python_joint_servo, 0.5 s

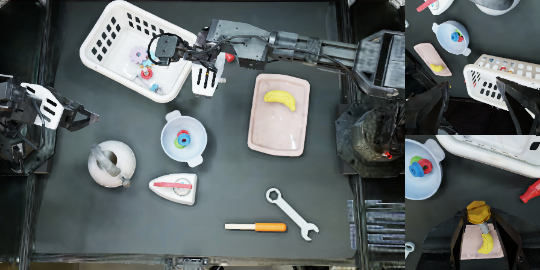R joints -16 15 -5 2 73 -6, 116 -30 162, 0 11 -99, 99 -17 -2, 29. L joints -2 -44 41 3 63 114, 6 222 253, 1 -51 -86, 48 76 -45, 60. Camera -200 -29 998, 21 1 -98, 1 -100 -1
right.servo_j([-0.286, 0.269, -0.096, 0.039, 1.269, -0.105])
right.gripper.move(0.029)
left.servo_j([-0.043, -0.775, 0.709, 0.047, 1.096, 1.992])
left.gripper.move(0.060)

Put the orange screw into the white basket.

right.servo_j([-0.304, 0.572, -0.658, -0.185, 1.340, 0.184])
right.gripper.move(0.000)
